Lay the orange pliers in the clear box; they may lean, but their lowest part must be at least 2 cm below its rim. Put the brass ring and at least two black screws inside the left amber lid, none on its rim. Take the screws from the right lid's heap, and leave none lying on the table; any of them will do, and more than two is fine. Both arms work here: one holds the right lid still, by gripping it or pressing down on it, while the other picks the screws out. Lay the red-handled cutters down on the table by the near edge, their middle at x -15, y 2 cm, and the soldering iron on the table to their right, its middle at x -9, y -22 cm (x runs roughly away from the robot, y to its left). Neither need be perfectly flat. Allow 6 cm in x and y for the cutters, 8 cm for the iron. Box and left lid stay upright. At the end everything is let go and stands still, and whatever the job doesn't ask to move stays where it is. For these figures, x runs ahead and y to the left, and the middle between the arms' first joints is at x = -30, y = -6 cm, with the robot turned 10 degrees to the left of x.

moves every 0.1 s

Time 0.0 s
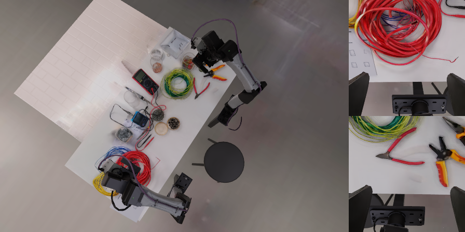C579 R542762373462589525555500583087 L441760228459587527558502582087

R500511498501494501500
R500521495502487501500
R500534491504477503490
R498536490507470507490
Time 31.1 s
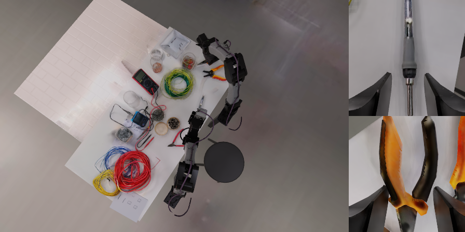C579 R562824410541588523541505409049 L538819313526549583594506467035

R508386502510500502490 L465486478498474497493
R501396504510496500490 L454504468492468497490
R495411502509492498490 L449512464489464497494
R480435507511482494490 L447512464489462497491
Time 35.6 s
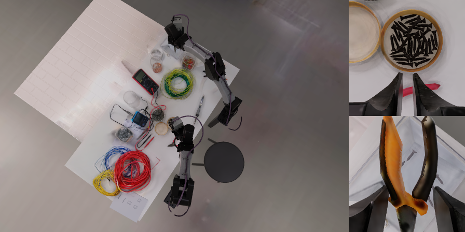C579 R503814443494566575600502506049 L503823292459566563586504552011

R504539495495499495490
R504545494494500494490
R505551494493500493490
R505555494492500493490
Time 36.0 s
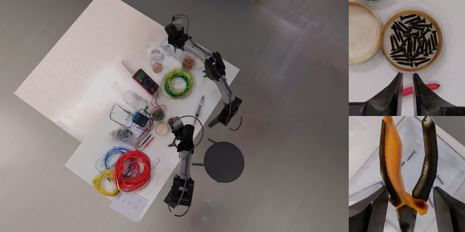C579 R503815443494566575600502507049 L503823292459566563586504552011

R505555494492500493490
R505553493492500493490
R505547494493500494490
R505543494494500494490
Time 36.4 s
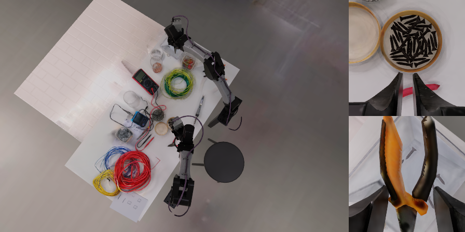C579 R503818443494568574600501507049 L503823292459566563586503552011

R505543494494500494514
R505543494494500494513
R506540494494500494511
R507534493494500494500
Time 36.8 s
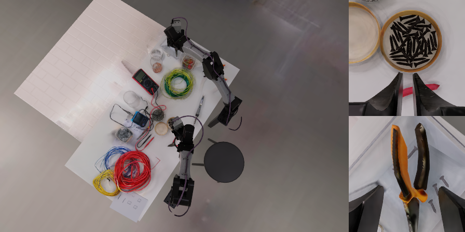C579 R503824443496569572600499507060 L503823292459566563586503552011

R506523493495500495500
R504510496497500497500
R503502497
R503500497
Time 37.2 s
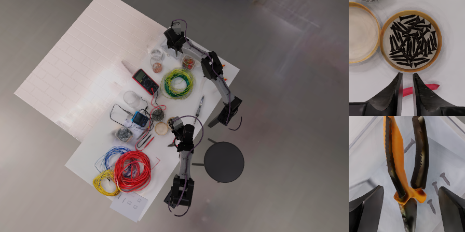C579 R504828442497571571600497507060 L503823292459566563586503552011

R502500497
R502500497
R502500497
R502500498
hold
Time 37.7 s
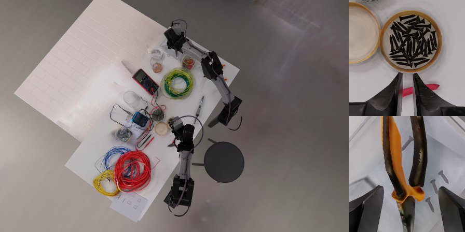C579 R504829442498572570600496507060 L503823292459566563586503552011

hold
R500498501
R499497501
R499497501
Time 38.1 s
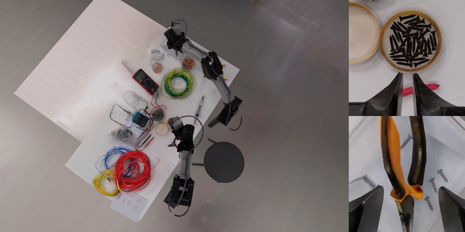C579 R505829441499572569600496507060 L503823292459566563586503552011

R499497501
R499497501
R498486502503500503500
R498474503504500504500
R497461503506500506500
R496446504508500508500
R494435502510500510500
R492429500511500511500
R490439495512494508500
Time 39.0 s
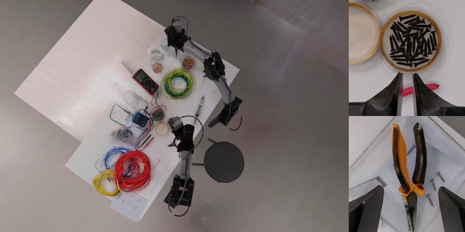C579 R503817442494568573600501508060 L503823292459566563586503552011

R488453491513487504500
R485467488514481501500
R479471489516476501500
R474471489517474503500
